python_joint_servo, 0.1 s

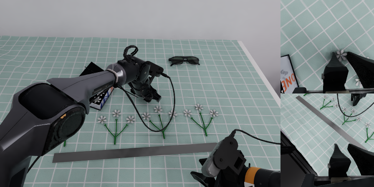R joints 48 50 -16 0 22 1, 146 -137 87, 41 45 -79, 73 -68 -1, 35. L joints -39 130 -104 0 45 1, 438 -10 13, 28 -21 -94, -60 -80 0, 35. Camera 26 34 542, 63 -3 -78, -1 -100 4
right.servo_j([0.835, 0.869, -0.281, -0.008, 0.380, 0.014])
right.gripper.move(0.035)
left.servo_j([-0.686, 2.277, -1.818, 0.006, 0.787, 0.021])
left.gripper.move(0.035)

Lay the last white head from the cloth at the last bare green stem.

right.gripper.move(0.036)
left.servo_j([-0.686, 2.276, -1.817, 0.006, 0.786, 0.021])
left.gripper.move(0.015)
